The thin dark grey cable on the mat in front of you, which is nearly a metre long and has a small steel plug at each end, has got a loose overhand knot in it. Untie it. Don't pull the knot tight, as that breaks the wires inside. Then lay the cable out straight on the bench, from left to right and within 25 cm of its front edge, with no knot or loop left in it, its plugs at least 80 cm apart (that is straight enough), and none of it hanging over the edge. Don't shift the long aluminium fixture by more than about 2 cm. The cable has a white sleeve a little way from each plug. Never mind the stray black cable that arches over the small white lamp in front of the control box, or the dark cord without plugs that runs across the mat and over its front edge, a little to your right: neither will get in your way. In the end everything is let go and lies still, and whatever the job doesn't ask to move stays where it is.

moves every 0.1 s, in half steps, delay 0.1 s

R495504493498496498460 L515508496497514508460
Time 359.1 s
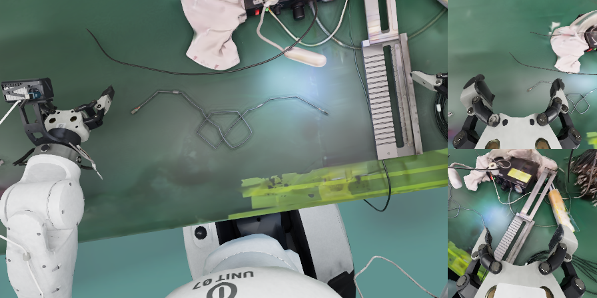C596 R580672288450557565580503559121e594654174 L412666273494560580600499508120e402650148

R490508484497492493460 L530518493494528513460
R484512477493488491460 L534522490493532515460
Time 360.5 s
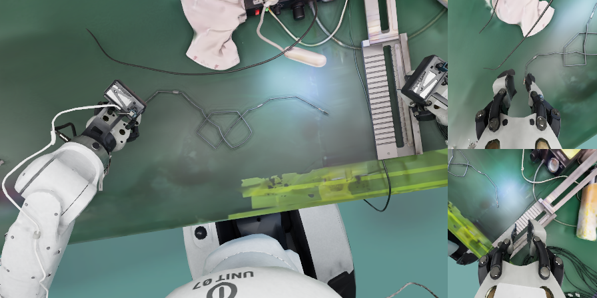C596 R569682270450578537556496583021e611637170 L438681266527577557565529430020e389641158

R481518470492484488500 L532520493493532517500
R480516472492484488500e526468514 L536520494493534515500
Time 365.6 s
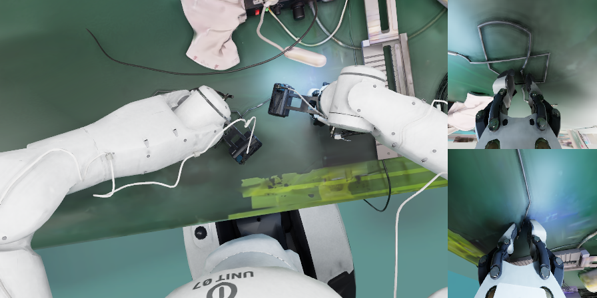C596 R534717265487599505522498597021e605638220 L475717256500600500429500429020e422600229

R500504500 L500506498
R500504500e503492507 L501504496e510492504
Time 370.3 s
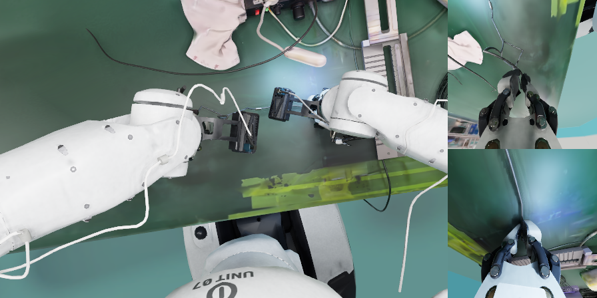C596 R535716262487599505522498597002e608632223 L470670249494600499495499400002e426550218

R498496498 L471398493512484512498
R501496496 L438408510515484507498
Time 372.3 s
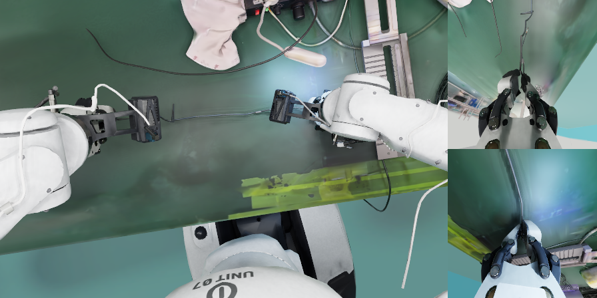C596 R535714261486599505522498597002e609629225 L432653256490598519505520402002e396544196

hold
hold
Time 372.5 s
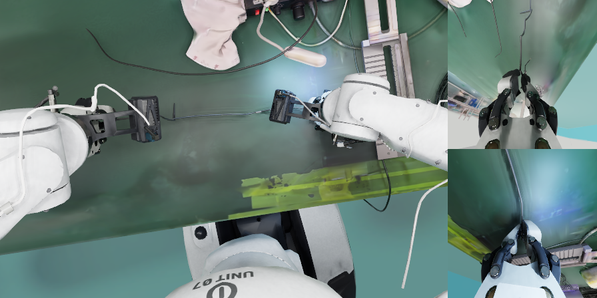C596 R535714261486599505522498597002e609629225 L432653256490598519505520402002e396544195

hold
hold
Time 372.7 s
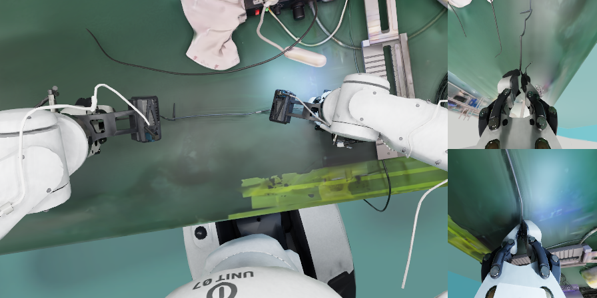C596 R535714261486599505522498597002e609629225 L432653256490598519505520402002e396544195

hold
hold
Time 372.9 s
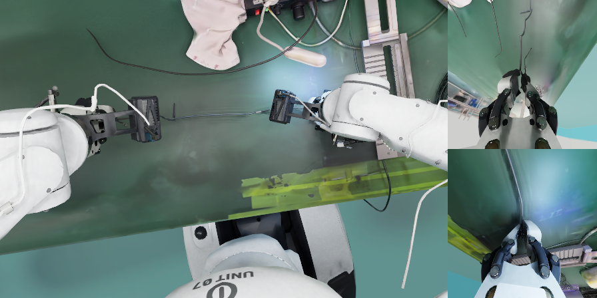C596 R535714261486599505522498597002e609629225 L432653256490598519505520402002e396544195

hold
hold
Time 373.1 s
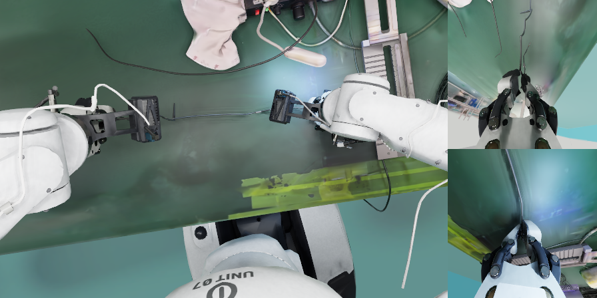C596 R535714261486599505522498597002e609629225 L432653256490598519505520402002e396544195

hold
hold
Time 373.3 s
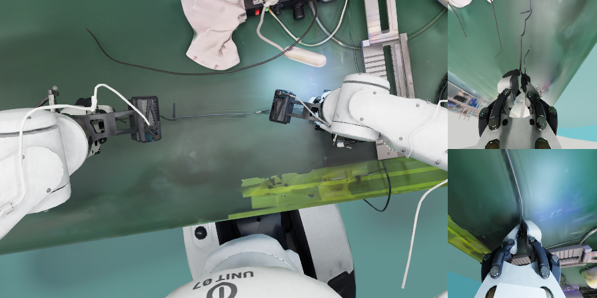C596 R535714261486599505522498597002e609629225 L432653256490598519505520402002e396544195

hold
hold
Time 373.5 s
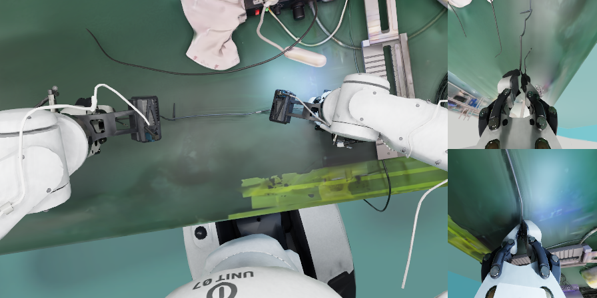C596 R535714261486599505522498597002e609629225 L432653256490598519505520402002e396544195

hold
L480502488502498498498
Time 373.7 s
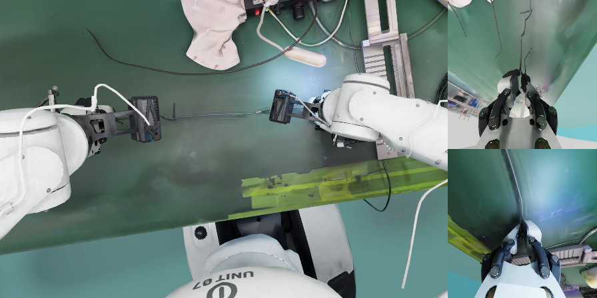C596 R535714261486599505522498597002e609629225 L432653256490598519505520402002e395545195

L459504477
L432510458499496494498
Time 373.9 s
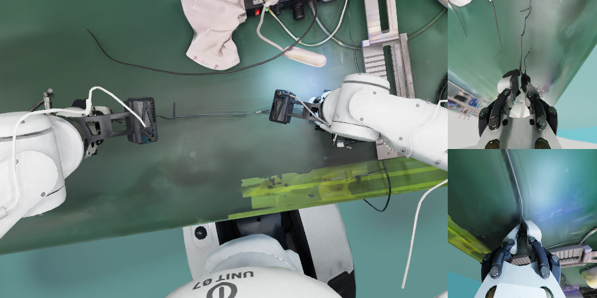C596 R535714261486599505522498597002e609629225 L428653255491597520506521402002e392546191

R500500500 L417510450499494492498
R500498498 L408512442499492492498
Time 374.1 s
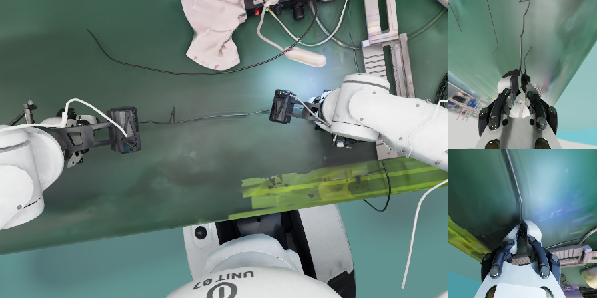C596 R535714261486599505522498597002e609629225 L419654250493598520507521402002e385548183

L410510442499494492498e424572382
L410510442499494492498e432592373
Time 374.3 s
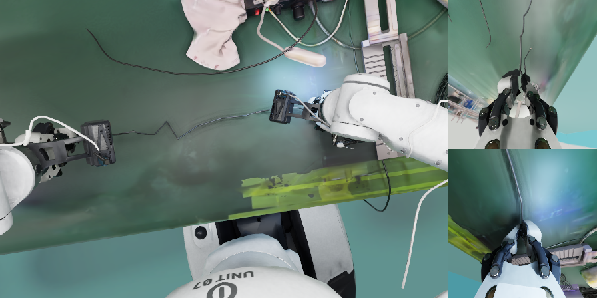C596 R535714261486599505522498597002e609629225 L412655245495598520508520402002e379553174

R502500498 L412510445501492492498
R503500496500498498499 L412510447502492490498
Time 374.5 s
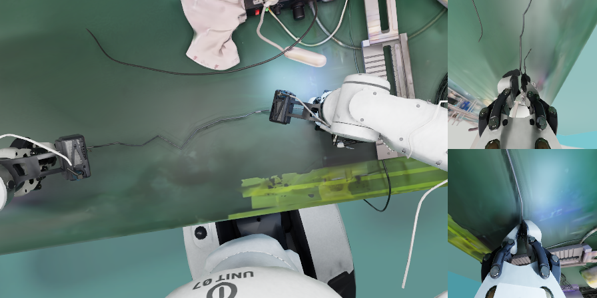C596 R535714261486599505522498597002e610629225 L399656238497598519511519403002e372566158

R503500496 L413508451504492490498
R471500489e486506514 L410508455504494490498
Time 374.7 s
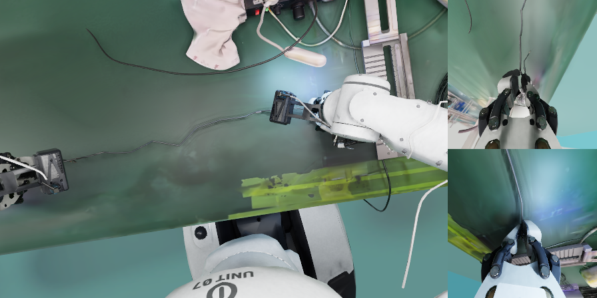C596 R535714261487599505522498598002e609629225 L394657234499598519513519403002e370571150

R442500482500496500499e468522523 L389506439501494492498e547396451
R413496473500494502499 L382506431499490494498e548400469
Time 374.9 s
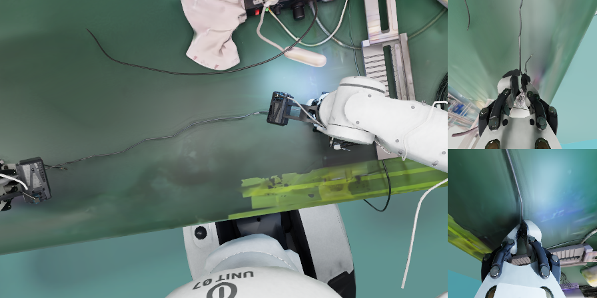C596 R530714259487599505521498598002e606631227 L383658229504598521515520403002e374564143

R404496470500496502499 L388510432499490496498
R396498464500494502499 L393512435497490495498
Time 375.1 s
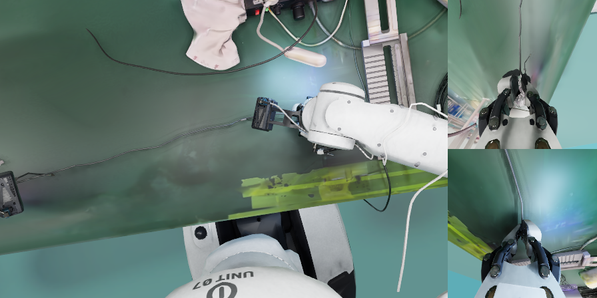C596 R521714256487599505520498598002e600635229 L372659222505598521518520404002e378558141

R400498465500492500499 L401510439499492494498e520460514
R403498461500492500499 L398508442501492496498e516460527
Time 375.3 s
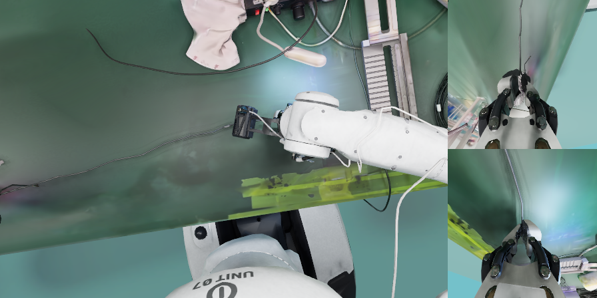C596 R513714253487599504519498598002e595639231 L365659218508597522520520404002e379555141

R401498461500492502499 L396514432494494497498
R402498457500492502499e417516533 L399514434497492495498
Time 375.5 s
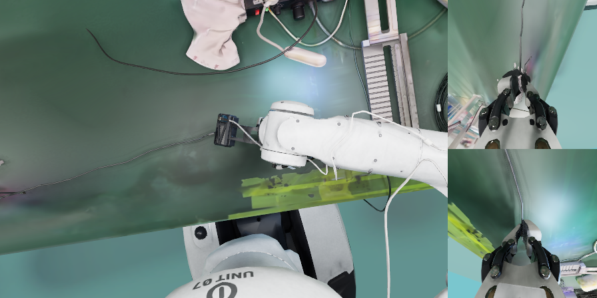C596 R501714248486599504515498599002e585643234 L353660211510597522522519404002e380552143

R404498457500492500499e415506534 L400512441499492494498
R439496467502488500499 L432520446497494495498e488508524
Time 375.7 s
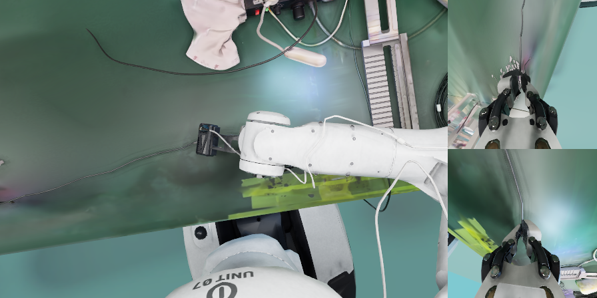C596 R493713245486599503514499599002e579644236 L345661207511597522524519405002e379553144

R470496473500490500499 L460528451496494497498e492504521
R540498492500490498499 L528530476492498501498
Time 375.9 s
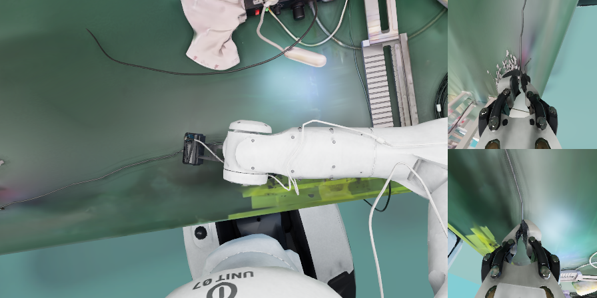C596 R488713241486599503510498600002e575644238 L339663201512597522527518405002e378554146

R588498507500488500499e584452508 L580526505491500505498
R619502518500490498499e607438502 L614524523491502503498
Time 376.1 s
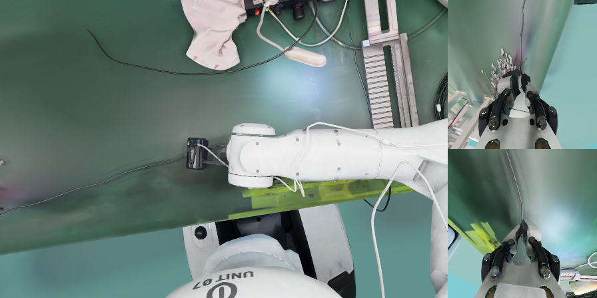C596 R496713241485599502505499600002e582641238 L346667201510598518527515405002e379553146

R618498520502490498499 L609522524493502503498e513474518
R617498516500490500499 L606532524493504503498e503484529
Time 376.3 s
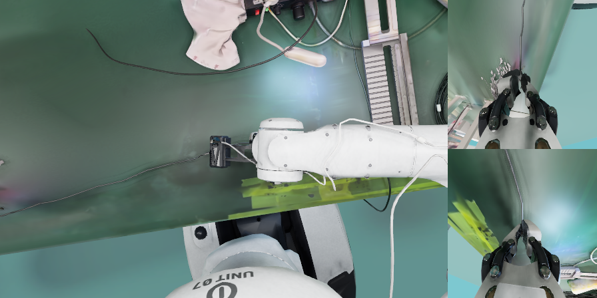C596 R508713243485599502501498600002e593635237 L357669204509598517528514405002e380550147

R619500514500488500499 L601546515489504504498
R616502511500490498499 L595562516491504503498
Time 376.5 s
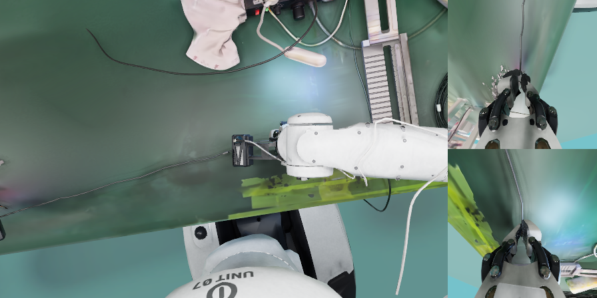C596 R520713245485599501496499600002e602629233 L366674206506599513527511404002e379551150

R612504511500490498499 L588572517492504501498
R598506508500488498499 L573586514492502501498e457580527
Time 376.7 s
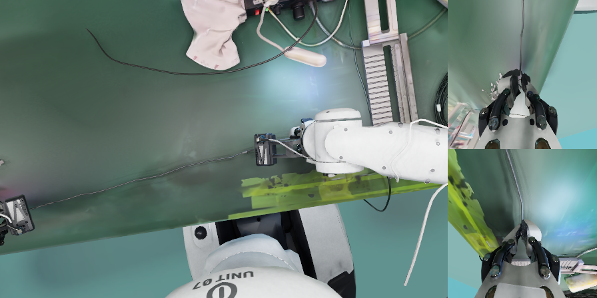C596 R531713246485599500491498600002e610623229 L374681208505599510526508404002e376557151

R590508507500490498499 L563594511491502503498e456604519
R568508505500490500499 L546596504491502503498
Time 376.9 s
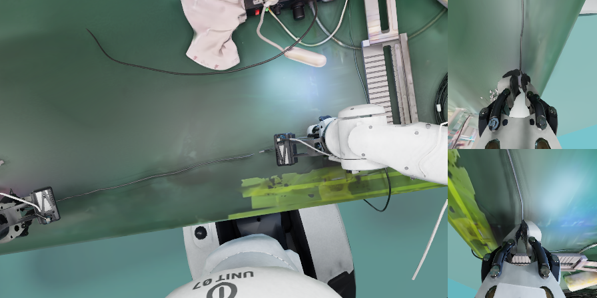C596 R540714247485599500487498599002e615618225 L380690210502600507525506403002e371568152

R556508505500492498499 L538592502494500501498
R542508505500494498499 L526582504496498501498
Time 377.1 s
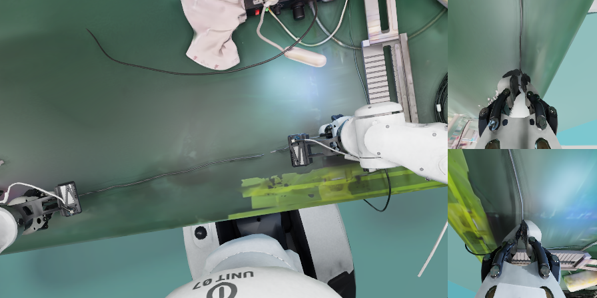C596 R545714247485599499483498599002e618615222 L383700209501600504523503403002e369585148

R536508506500494498499 L525574506498496500498
R528508505 L520558512500496498498e528612478
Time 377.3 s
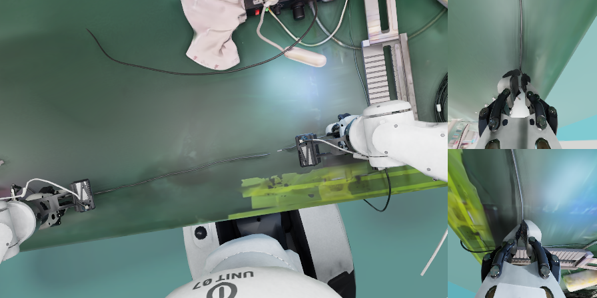C596 R548715248485599499481498598002e619614221 L385708209500600502524502403002e371602142

R522506504500496500499 L516544511498498500498
R514504502 L510532504
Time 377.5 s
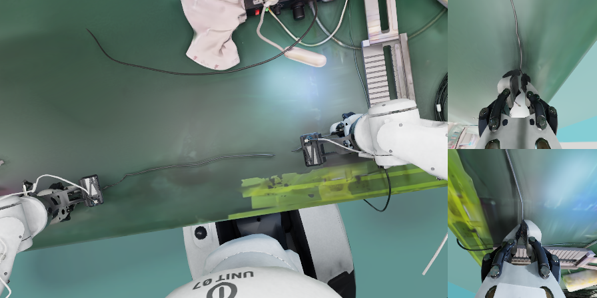C596 R550715248485599499480498598002e619613220 L386711210501600502525501403002e373610140

R512504502 L508524503e500510514
R506504501 L502512500e493496515
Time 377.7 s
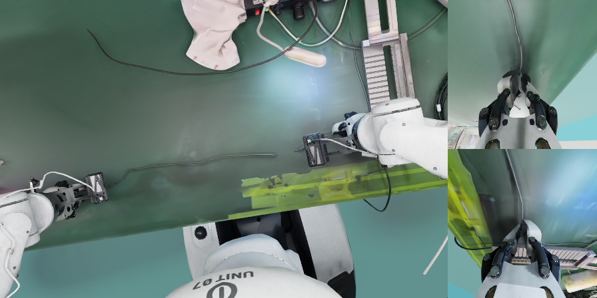C596 R551716248485599499479498598002e620612220 L388715211501600501525501403002e374613141

R504502499
hold
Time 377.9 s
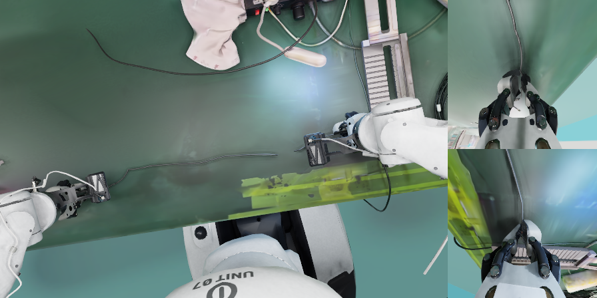C596 R551716248485599499479498598002e620612220 L388715211501600501525501403002e374613142

hold
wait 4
R500500500500500500540 L500500500500502500540
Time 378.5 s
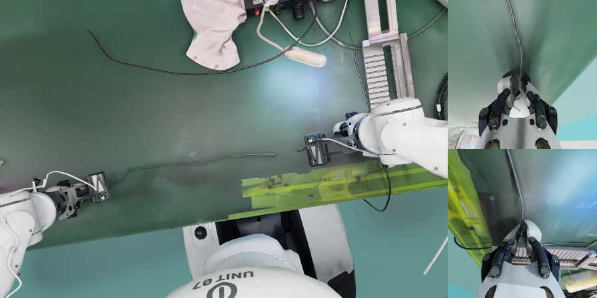C596 R551716248485599499479498598002e620612220 L388716211500600501525501403002e373613142

R500500500500500500540 L500500500500502500540
R500500500500500500536 L500500500498500500536
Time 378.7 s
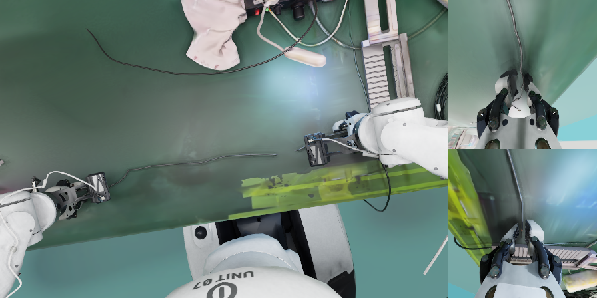C596 R551716248485599499479498598022e620612220 L388716211500600501524501403021e373613142

R500500500500500500516 L500500500500500500516
R500500500500500500505 L500500502500500500505
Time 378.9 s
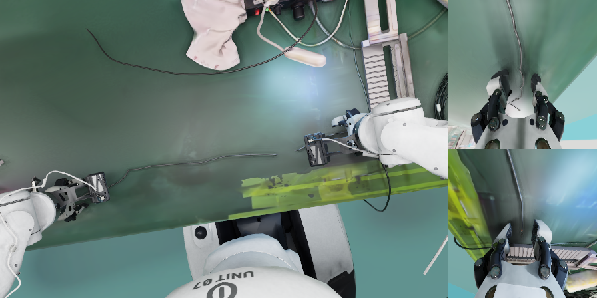C596 R551716248485599499479498598046e620612220 L387715211500600501525501403046e373613142

hold
hold
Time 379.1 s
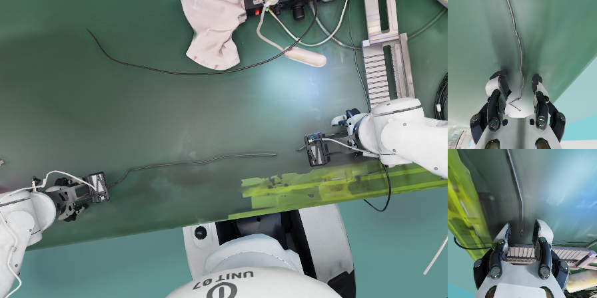C596 R551716248485599499479498598047e620612220 L388715211500600501524500403047e373613142

hold
R500482500 L500480500
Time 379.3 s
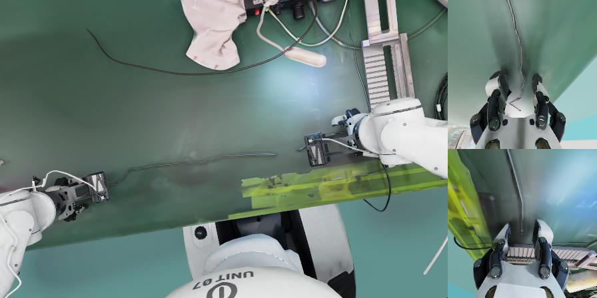C596 R551716248485599499479498598047e620612220 L388715211500600501524500403047e373613142

R500464502 L498460502
R498438512 L486434510
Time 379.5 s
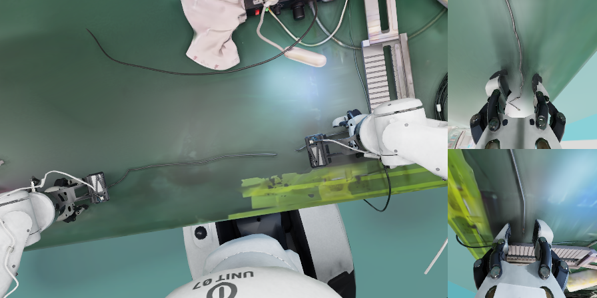C596 R552714247486599498479499598047e620611219 L388713210501600500525500403047e373611142

R497422516 L478418512e477406518
R496412526 L464410520e480400523
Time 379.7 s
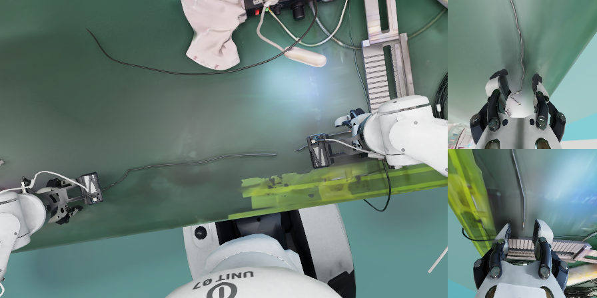C596 R552706248486599498479499598047e622608218 L386704212502600500525500403047e370601144

R495408532 L455410527
R497406540 L448414532
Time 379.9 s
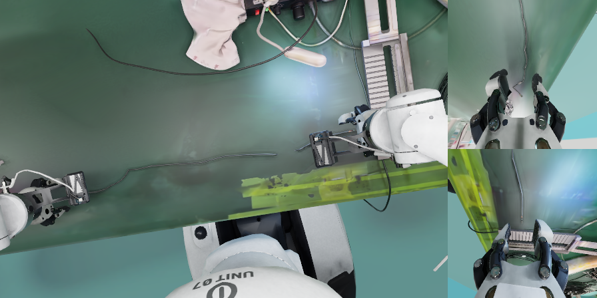C596 R552699250486599497479500598047e623606217 L383697213501600500525499403047e369594146

R497406542 L443416535
R497444532 L462450524
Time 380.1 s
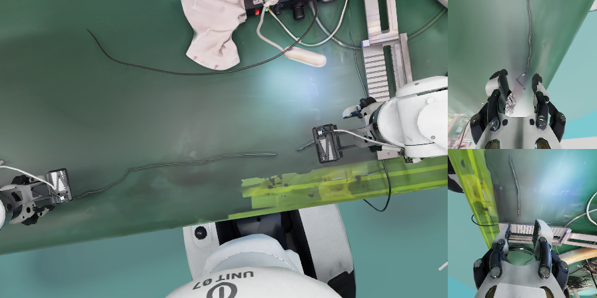C596 R552690253486599497479500598047e623603216 L378689216502600500524499403047e368587147

R495480517 L486482512e500474510
R500496502 Le501482508
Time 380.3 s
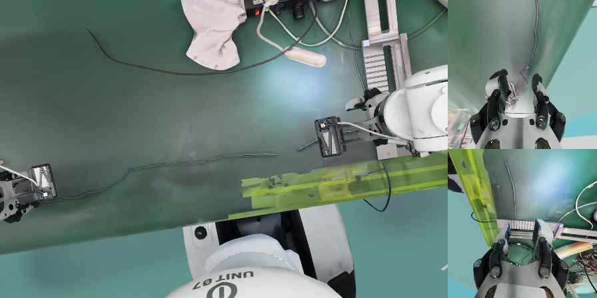C596 R552685255485599499479498598047e623603216 L375684218501600501525501403047e368583148

R498498502
hold
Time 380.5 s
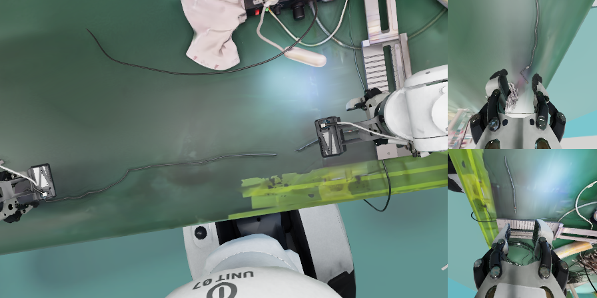C596 R552685255485599499479498598047e623603216 L375684218500600500525500403047e369582149

hold
hold
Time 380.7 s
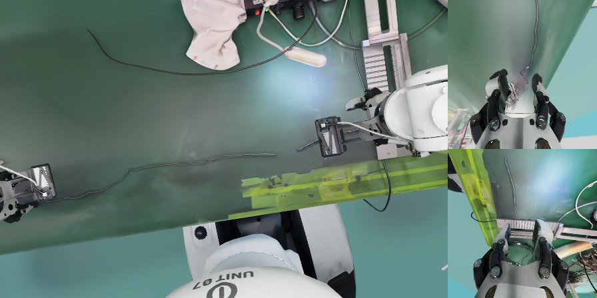C596 R552685256485599499479498598047e623603216 L375684218500600501525500403047e369582149

hold
hold
hold
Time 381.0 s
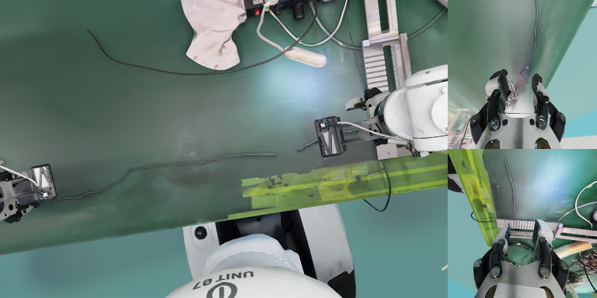C596 R552685256485599499479498598047e623603216 L375684218500600500525500403047e368582149

hold
hold
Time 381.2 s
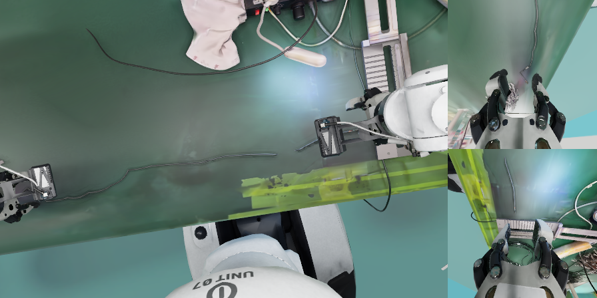C596 R552685256485599499479498598047e623603216 L375684218500600500525500403047e368582149

hold
hold
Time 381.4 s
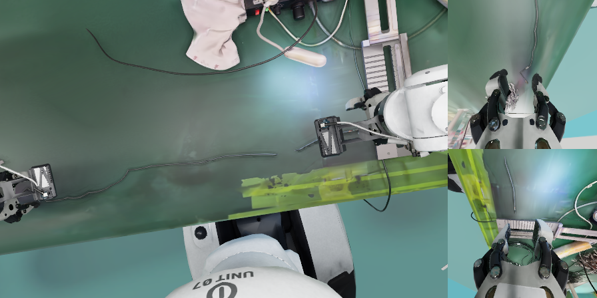C596 R552685256485599499479498598047e623603216 L375684218500600500525500403047e368582149

hold
hold
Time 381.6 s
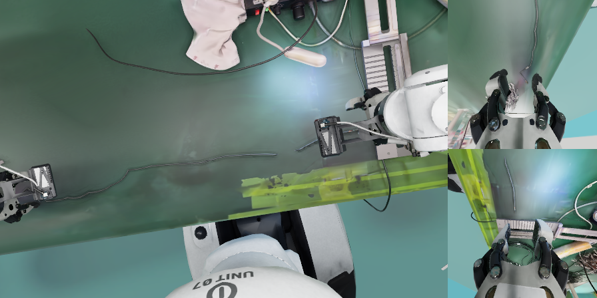C596 R552685256485599499479498598047e623603216 L375684218500600500525500403047e368582149

hold
hold
